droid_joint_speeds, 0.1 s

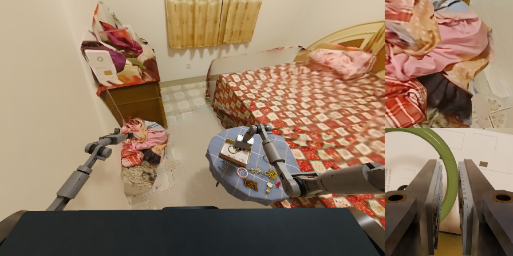R joints -75 99 105 -76 2 76 20, 549 -344 79, 20 -7 -98, -31 -95 0, 9. L joints 74 104 -95 -80 9 44 -19, 613 440 195, 75 0 -66, 1 -100 1, 81. Torso joints 180. Base. Camera 60 -1 911, 64 -1 -76, -1 -100 1

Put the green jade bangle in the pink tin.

[0.12, -0.12, -0.35, 0.77, 0.10, -0.50, 0.35, 1.00, 0.00, 0.00, 0.00, 0.00, 0.00, 0.00, 0.00, 0.00, 0.000, 0.002, 0.000, 0.02]
